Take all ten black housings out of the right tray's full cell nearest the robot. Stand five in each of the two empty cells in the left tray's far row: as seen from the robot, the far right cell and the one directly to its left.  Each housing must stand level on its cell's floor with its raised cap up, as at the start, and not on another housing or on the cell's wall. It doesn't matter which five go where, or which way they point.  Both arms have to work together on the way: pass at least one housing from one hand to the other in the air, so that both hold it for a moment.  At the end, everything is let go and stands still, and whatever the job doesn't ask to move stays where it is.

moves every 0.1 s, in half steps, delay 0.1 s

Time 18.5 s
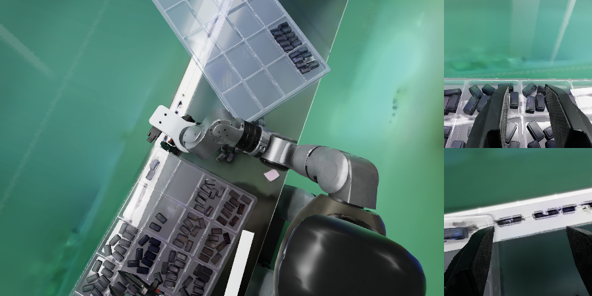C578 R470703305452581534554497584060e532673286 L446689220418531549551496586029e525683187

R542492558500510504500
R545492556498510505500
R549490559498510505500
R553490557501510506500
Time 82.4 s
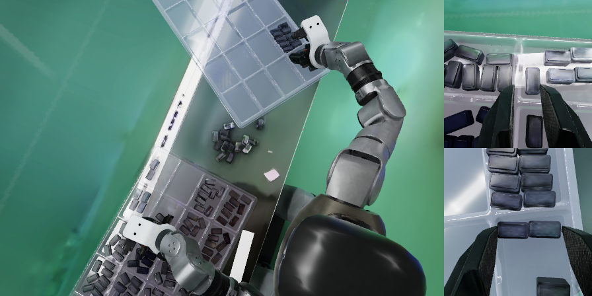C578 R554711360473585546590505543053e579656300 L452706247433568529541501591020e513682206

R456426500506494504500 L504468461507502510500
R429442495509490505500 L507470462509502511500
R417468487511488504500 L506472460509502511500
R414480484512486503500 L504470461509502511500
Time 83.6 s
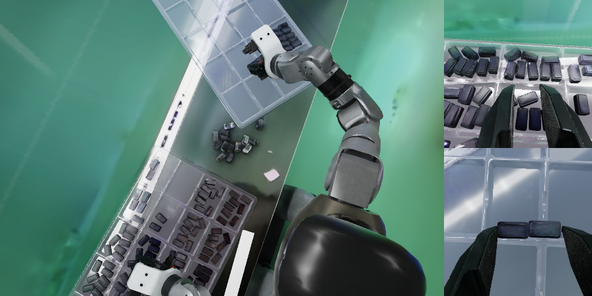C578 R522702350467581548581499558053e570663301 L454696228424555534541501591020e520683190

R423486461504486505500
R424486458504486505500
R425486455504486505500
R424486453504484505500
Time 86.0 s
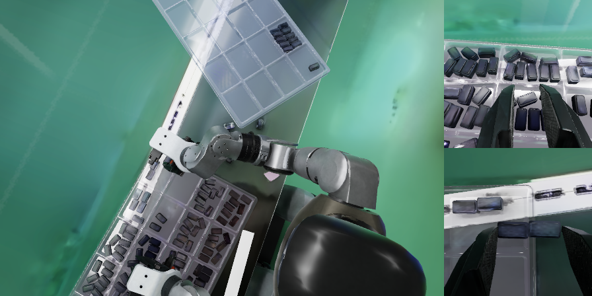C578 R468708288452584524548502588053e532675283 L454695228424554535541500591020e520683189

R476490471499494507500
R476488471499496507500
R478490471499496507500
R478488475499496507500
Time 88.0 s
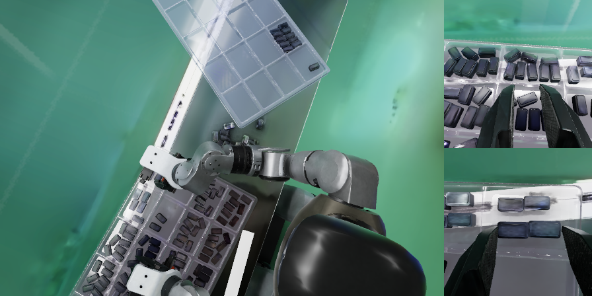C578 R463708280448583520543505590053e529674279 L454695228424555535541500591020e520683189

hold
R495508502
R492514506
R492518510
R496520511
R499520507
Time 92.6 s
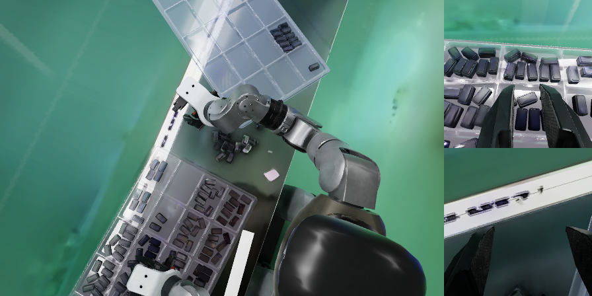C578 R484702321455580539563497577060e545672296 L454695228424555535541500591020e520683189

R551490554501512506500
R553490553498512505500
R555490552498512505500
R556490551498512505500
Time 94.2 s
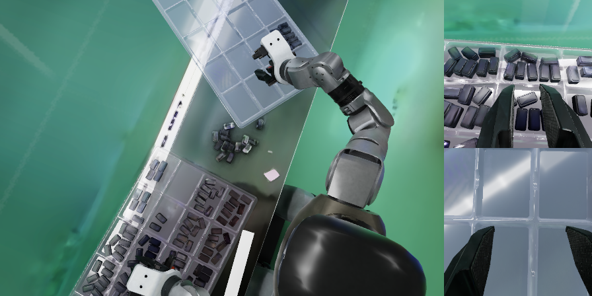C578 R531703348468582548583500555060e577662298 L454695228424555535541500591019e520683189

R582496526503516501500
R583498524500516500500
R584500521500516500500
R558498517502512499500
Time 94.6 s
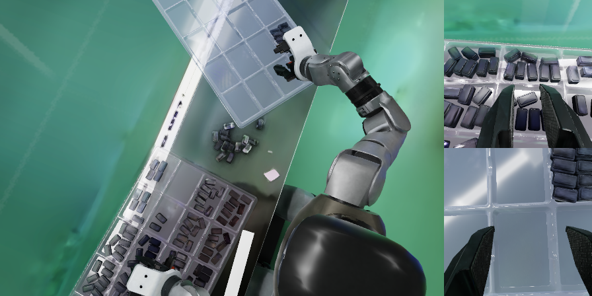C578 R543704350472582549587500549060e583660295 L454695228424555535541500591019e520683189

R553498515503512501500
R555502510502512499500
R561502509501512497500
R543496511502508499500
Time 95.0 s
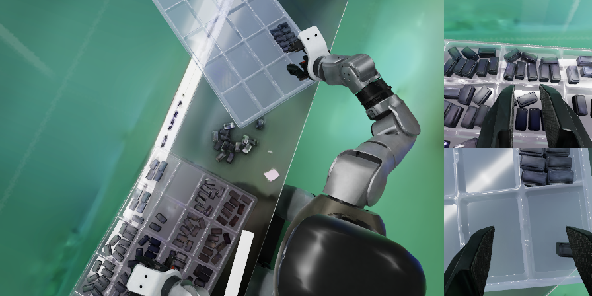C578 R552706351474583550590501545060e586658293 L454695228424555535541500591019e520683189

R538496511502508499500
R537498509502508499500
R539498509501508497500
R536496508501508497500
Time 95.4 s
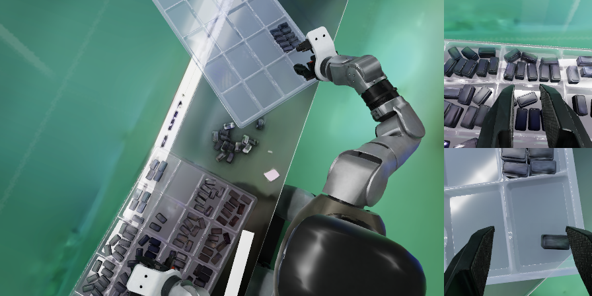C578 R556707351476583550591501542060e588658291 L454695228424555535541500591019e520683189

R535496508501508497500
R533496509504508498500
R535496508504508498500
R534496507501506497500
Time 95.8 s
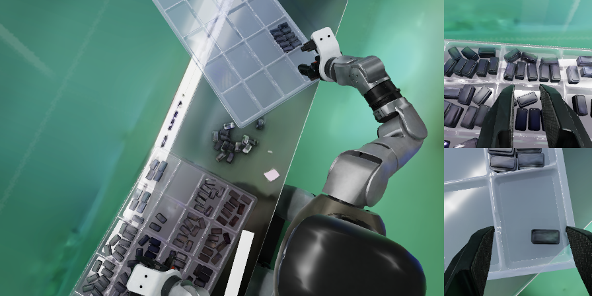C578 R559708351477583550591501540060e588657291 L454695228424555535541500591019e520683189

R527494507
R523494507
R519492507
R519492509504504498500
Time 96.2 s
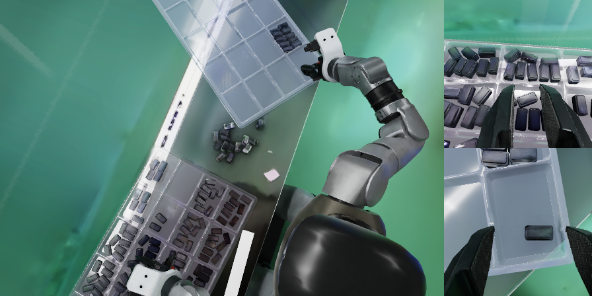C578 R560708351477583550592502540060e589657290 L454695228424555535541500591019e520683189

R519490507504504498500
R517492508503504497500
R511494506
R508496503
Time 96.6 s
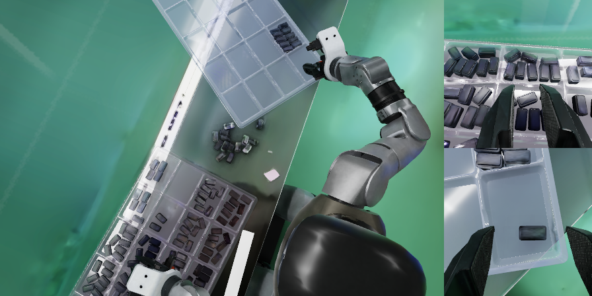C578 R562707352478583551592501539060e589657290 L454695228424555535541500591019e520683189

R505496502
hold
hold
hold
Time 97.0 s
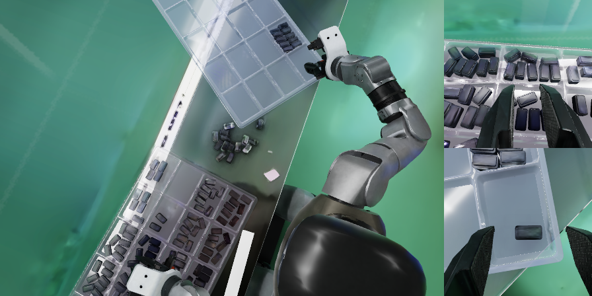C578 R563707352479583551592500538060e589656290 L454695228424555535541500591019e520683189

hold
R500500500500500500474
R500500500500500500474
R500500500500500500486
hold
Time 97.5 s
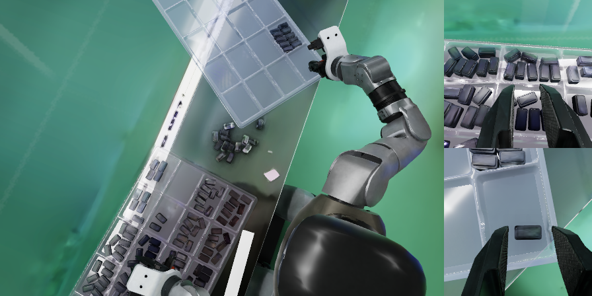C578 R563707352479583551592500538034e589656290 L454695228424555535541500591019e520683189

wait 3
R501508497500498500500
R501512497500494500500
R502518495500492500500
R506520493500494500500
R503518497
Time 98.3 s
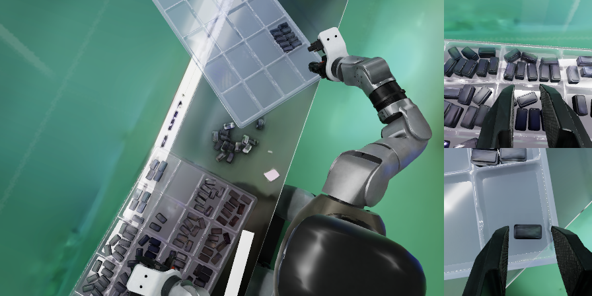C578 R563708352477583551591500541034e589656290 L454695228424555535541500591019e520683189

R503520497
R501518497
R498512496
R498508496
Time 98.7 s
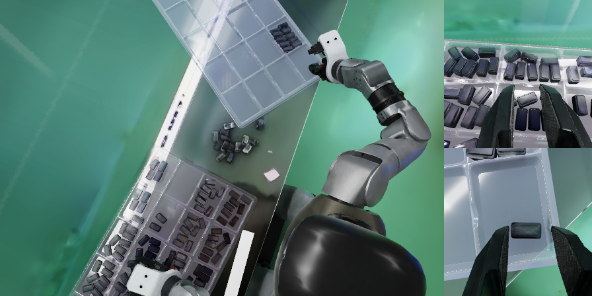C578 R564711352477582552591500541034e589657289 L454695228424555535541500591019e520683189

R498506496
R498506496
R498506496
R497504499
hold
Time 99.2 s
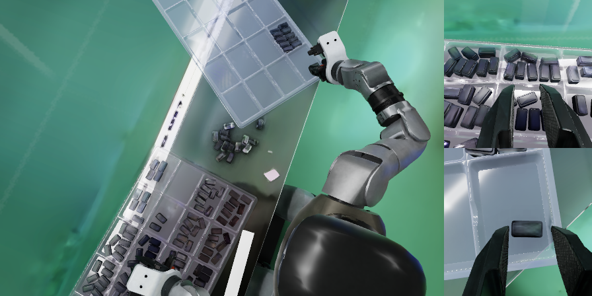C578 R564711352477583551591500541034e589657289 L454695228424555535541500591019e520683189

hold
hold
hold
R500500500500500500479
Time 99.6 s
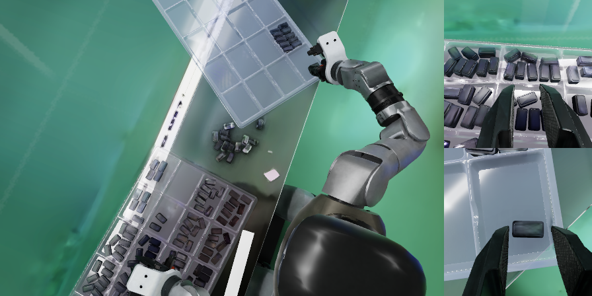C578 R563711352477583551591500541034e589658289 L454695228424555535541500591019e520683189

R500500500500500500479
R500500500500500500489
R500500500500500500489
R500500500500500500489
R500490500
R500482500
R497456499
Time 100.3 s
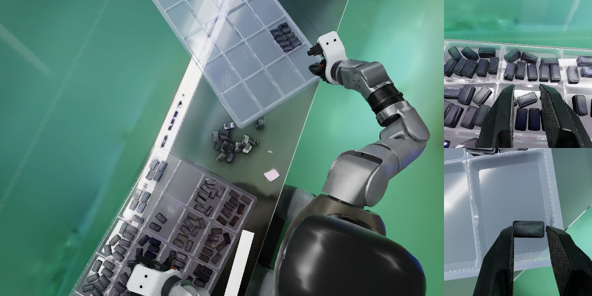C578 R564711351477583551591500542026e589657289 L454695228424555535541500591019e520683189

R492432502
R465438501501494502490
R440456499502490504490
R423478495502488504490
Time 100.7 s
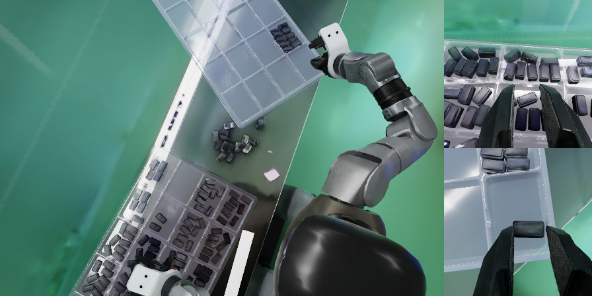C578 R559702352476583551590499544026e590655291 L454695228424555535541500591019e520683189

R421490494502488504490
R420498493503488503490
R422502487503488501490
R422500483503486501490
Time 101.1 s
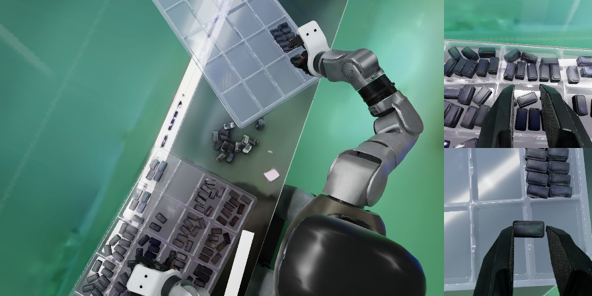C578 R547700352471581551587500549025e585657294 L454695228424555535541500591019e520683189

R422502478500486500490
R423500476500486500490
R422500474500486500490
R422498469500484500490
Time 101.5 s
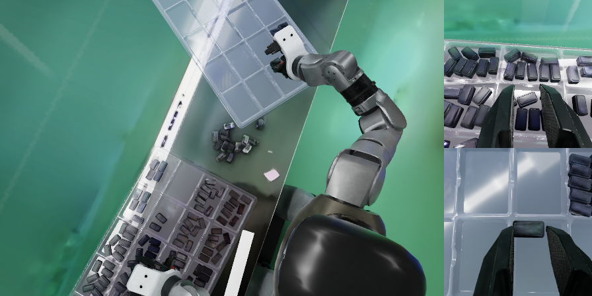C578 R532700348467580550583499556025e579661297 L454695228424555535541500591019e520683189

R422500468501484502490
R423500462501484502490
R423500461500486500490
R424498458500484500490
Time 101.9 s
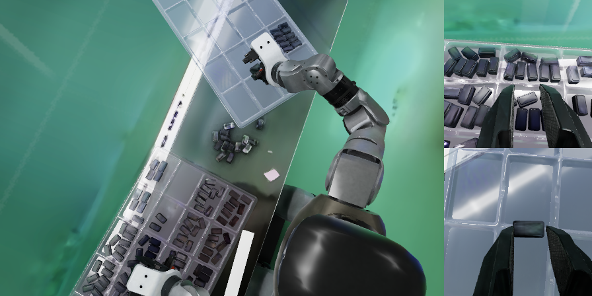C578 R519700344462579548578499563025e572664299 L454695228424555535541500591019e520683189

R426500454498484501490
R429502451497484499490
R428498449500484500490
R430498444500484500490
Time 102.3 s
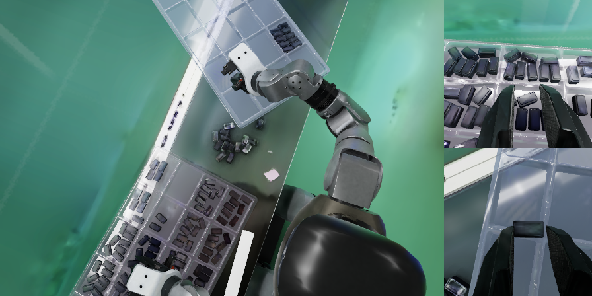C578 R508700338459579545574499568025e565667299 L454695228424555535541500591019e520683189

R431500441500484500490
R432498439500484500490
R435498440500484500490
R438498436500482500490
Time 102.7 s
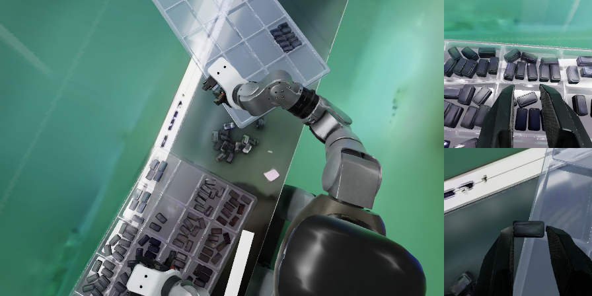C578 R497701329456580542569499573025e557670298 L454695228424555535541500591019e520683189

R439498433500482500490
R441498428497482499490
R442496425497482499490
R446498426497482499490
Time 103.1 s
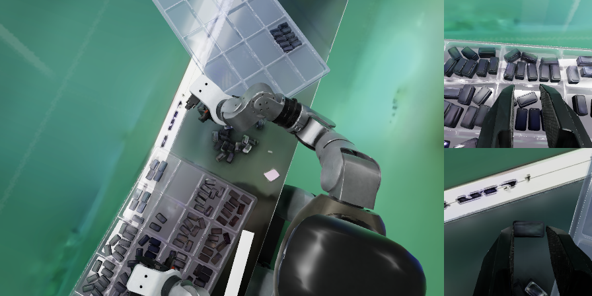C578 R488701318454580538563499578025e550672296 L454695228424555535541500591019e520683189

R450502424499482498490
R452504423499484498490
R452504423500484500490
R457506425502484499490
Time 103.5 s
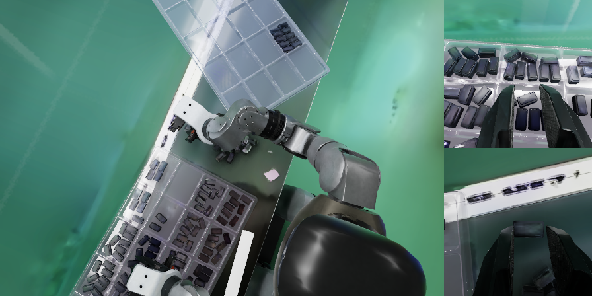C578 R480703306452582532556500583025e543674292 L454695228424555535541500591019e520683189

R460506426502484499490
R470502450502488499490
R474502453503490501490
R476502452503490501490
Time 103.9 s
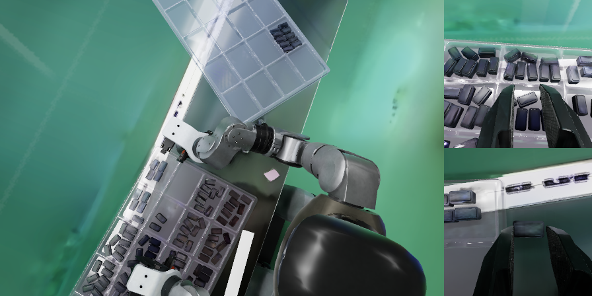C578 R476706296452583529551500586025e539676287 L454695228424555535541500591019e520683189

R471500447501488502490
R477496464501490502490
R481496469501492502490
R481496467501492502490
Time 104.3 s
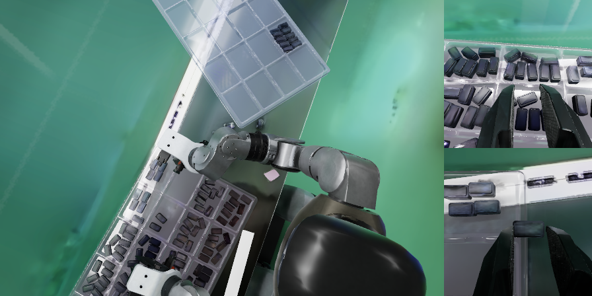C578 R473707290452584527548499588025e537676284 L454695228424555535541500591019e520683189

R480494465502490504490
R481494469502492504490
R482492471502492504490e486502480
R481492469500492504490
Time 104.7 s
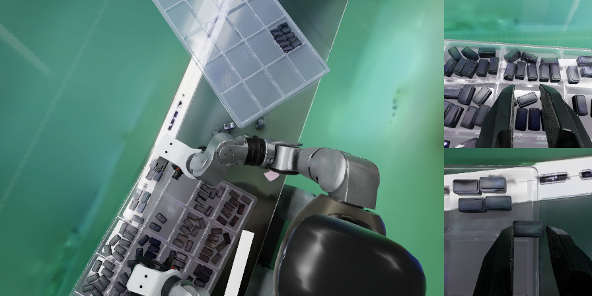C578 R472709287453584526547499588025e536676283 L454695228424555535541500591019e520683189

R481492473502492504490
R482492480502492504490
R484490479502492504490
R485488482500492504490
